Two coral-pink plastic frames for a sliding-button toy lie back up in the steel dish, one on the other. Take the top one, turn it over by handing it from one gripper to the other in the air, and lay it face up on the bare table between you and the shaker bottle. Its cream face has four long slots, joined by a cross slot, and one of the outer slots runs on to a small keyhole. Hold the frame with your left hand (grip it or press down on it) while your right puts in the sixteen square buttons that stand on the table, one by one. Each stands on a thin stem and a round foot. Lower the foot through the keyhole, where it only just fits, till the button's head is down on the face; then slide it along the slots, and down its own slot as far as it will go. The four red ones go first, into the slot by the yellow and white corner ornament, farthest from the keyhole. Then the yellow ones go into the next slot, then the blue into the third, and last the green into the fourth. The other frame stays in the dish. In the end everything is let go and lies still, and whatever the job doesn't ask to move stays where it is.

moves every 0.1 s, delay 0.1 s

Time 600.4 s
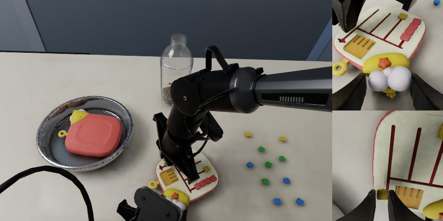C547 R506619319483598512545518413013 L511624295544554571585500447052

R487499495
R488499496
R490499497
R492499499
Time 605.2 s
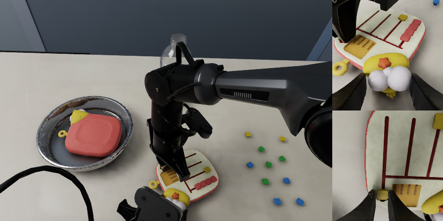C547 R506622318499600496544497410013 L511624295544554571585500447052

R499500498
R499500498
R499500498
R499500498
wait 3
R501499500
R503498502
R507498504
R511498506
R514498506
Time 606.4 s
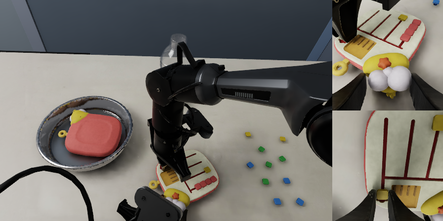C547 R507622318499600496544497410013 L511624295544554571585500447052

R515498507
R513498505
R512498504
R511498503
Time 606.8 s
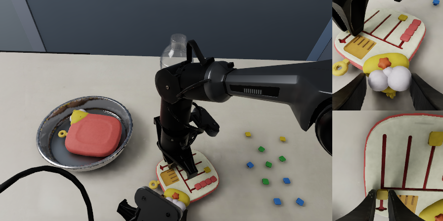C547 R510622319498600497544498410013 L511624295544554571585500447052

R511498502
R511498501
R510497501
R506497499
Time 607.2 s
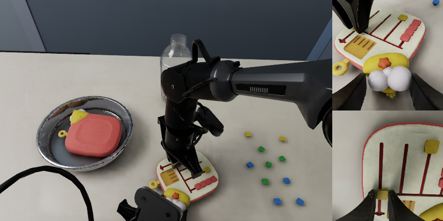C547 R512622319498600497544498410013 L511624295545554571585500447052

R504497497
R503497495
R501498493
R499497492
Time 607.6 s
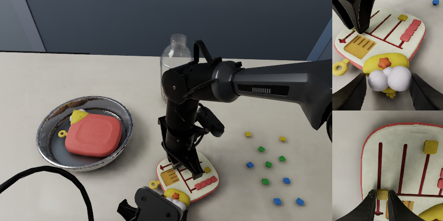C547 R512622319498600497544498410013 L511624295545554571585500447052

R497497492
R498497494
R498497496
R497497496
